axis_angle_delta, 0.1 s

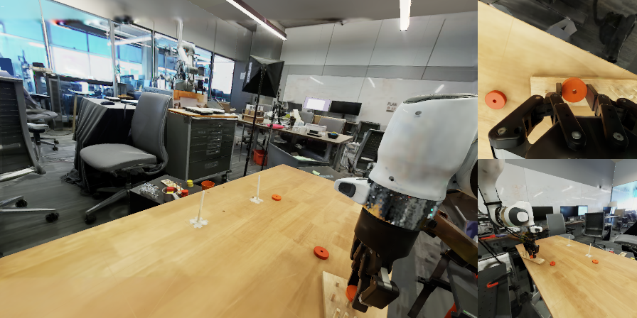R 359 241 51, 0 0 -100, -41 91 0, 36. Camera 363 607 359, 63 -71 -30, -71 -69 13

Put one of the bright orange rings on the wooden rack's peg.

position: 0.0 -0.1 -0.1; gripper: 0.0
